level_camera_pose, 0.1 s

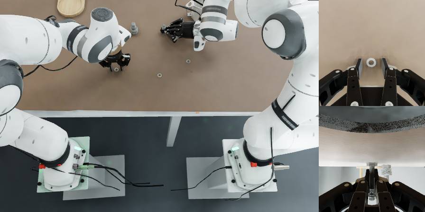R 35 961 776, -85 41 33, -36 1 -93, 10. L -176 972 573, -1 100 1, 100 1 8, 42. Camera 985, 1 93 37, 100 -2 0
R509740444415541533464501407010 L456743393499600501600501508042

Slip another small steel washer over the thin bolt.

R509742444415543532465500406000 L456744392499600500600500508042
